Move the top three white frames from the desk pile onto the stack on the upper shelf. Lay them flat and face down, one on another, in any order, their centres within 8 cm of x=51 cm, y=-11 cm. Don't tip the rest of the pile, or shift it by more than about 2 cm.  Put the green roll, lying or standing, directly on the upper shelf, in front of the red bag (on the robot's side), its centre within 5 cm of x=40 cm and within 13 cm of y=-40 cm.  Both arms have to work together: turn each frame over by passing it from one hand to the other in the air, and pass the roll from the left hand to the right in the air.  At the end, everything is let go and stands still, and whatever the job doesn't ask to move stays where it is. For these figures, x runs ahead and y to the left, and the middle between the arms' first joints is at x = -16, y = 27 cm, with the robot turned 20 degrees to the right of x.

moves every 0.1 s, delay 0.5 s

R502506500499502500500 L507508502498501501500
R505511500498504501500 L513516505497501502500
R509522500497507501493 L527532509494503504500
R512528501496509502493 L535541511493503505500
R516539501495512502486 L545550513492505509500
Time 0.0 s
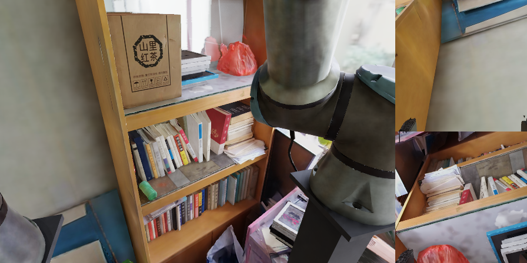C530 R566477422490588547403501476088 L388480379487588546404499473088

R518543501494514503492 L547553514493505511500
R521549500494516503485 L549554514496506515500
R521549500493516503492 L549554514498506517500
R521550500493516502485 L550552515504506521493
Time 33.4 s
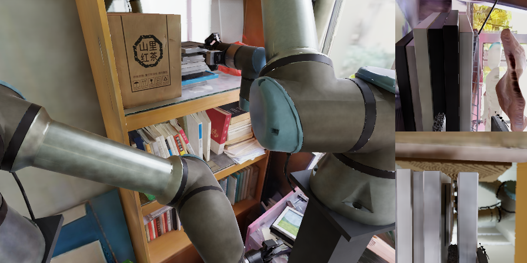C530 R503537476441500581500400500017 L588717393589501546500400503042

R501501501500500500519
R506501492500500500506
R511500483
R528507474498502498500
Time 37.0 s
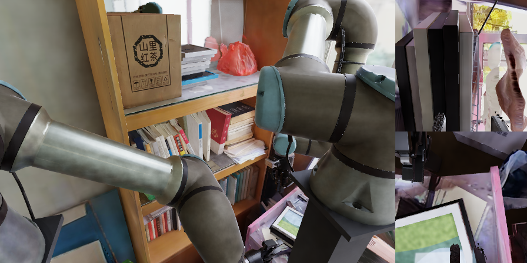C530 R595682428508597478450523583011 L588717393589501546500400503042

R545532519486489480500
R530520516491491486500
R520514511494494490500
R508505505497497496500
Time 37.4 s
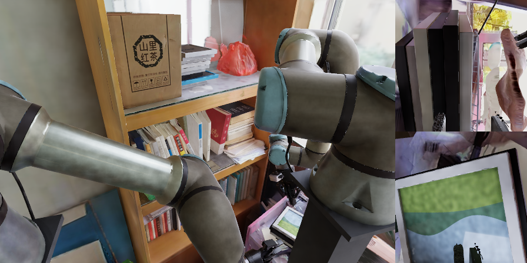C530 R615700429534585460449553568004 L588717393589501546500400503042

R503503502
hold
hold
hold
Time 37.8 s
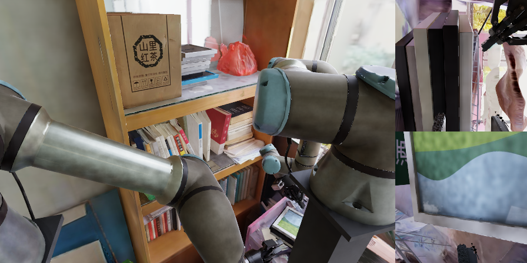C530 R628709435554571455454570554001 L588717393589501546500400503042

R505507494 L501500501
R511513488 L502500502
R517519482 L504500503
R518520481 L504500503
R509514483 L505500504
R500507487 L505501505
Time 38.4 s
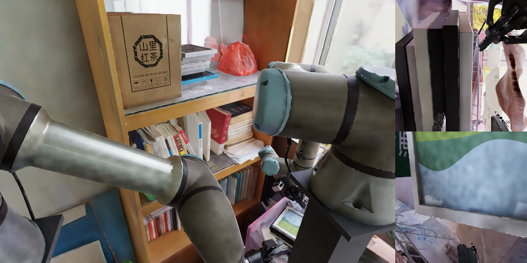C530 R629710436556569454455572553001 L588717393589501546500400503042

R491501487 L506501505
R487500486 L505500505
R484500483 L504500504
R484500485 L503500503
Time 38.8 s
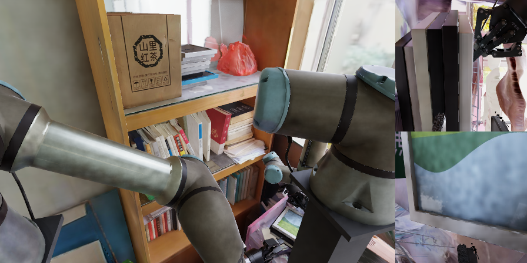C530 R635717429556569454455572553001 L590717394589501546500400503042

R485499487 L503500502
R486498487 L502500501
R487498488
R488499489
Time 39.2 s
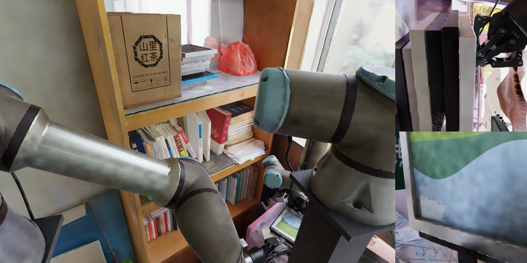C530 R630717424556569454455572552001 L592717396589501546500400503042

R493499494 L500500500500500500460
R497499498 L500500500500500500460
R500491504 L500500500500500500460
R499482508 L500500500500500500475
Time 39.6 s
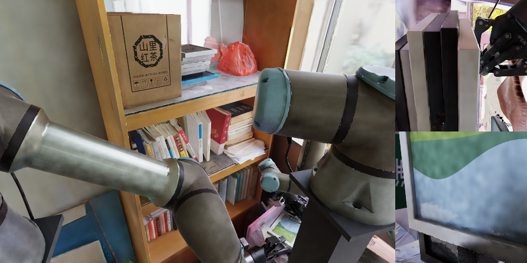C530 R625717418556569454455572552001 L592717396589501546500400503042

R496471511501500501499 L500500500500500500483
R494467512502500501499 L500499500500500500483
R485457511505501504499 L497490502500500500483
R478451510507502506499 L494481504
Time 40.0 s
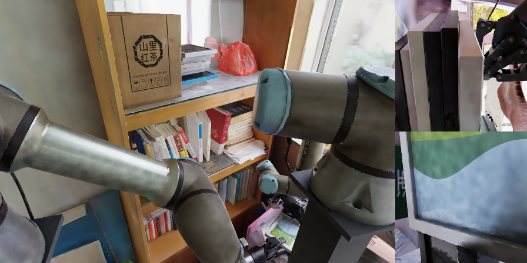C530 R623716416556569454455572553001 L592717396589501546500400503017

R471444509509503509499 L486473517504500502490
R469442510510503510499 L479471527507500504490
R468440511511503510499 L467471541511501508490
R468440511510503510499 L462470547512502510490
